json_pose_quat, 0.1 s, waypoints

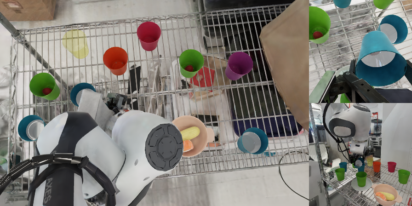R 683 114 147, 32 40 -86, 93 -30 21, 75. Camera 531 -2 855, 25 -2 -97, -8 -100 0
{"arm": {"position": [0.683, 0.114, 0.147], "rotation": [0.062, -0.763, -0.589, -0.260], "gripper": 0.075}}

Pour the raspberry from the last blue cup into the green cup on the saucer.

{"arm": {"position": [0.672, 0.107, 0.145], "rotation": [0.071, -0.756, -0.579, -0.299], "gripper": 0.035}}
